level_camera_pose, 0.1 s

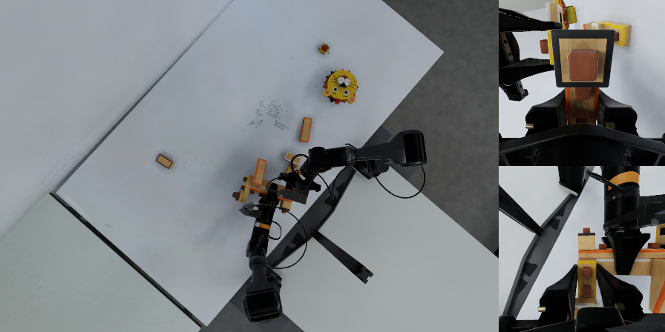R 144 1217 -38, -26 87 -42, -95 -14 29, 31. L 75 1234 -27, 25 24 94, -26 95 -17, 31. Camera 1340, 0 100 4, 100 0 0
R536804241474587458405486529031 L519808243525524594474595483031

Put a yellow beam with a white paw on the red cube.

R536802241473587458405485529000 L519808244525523594474595483000
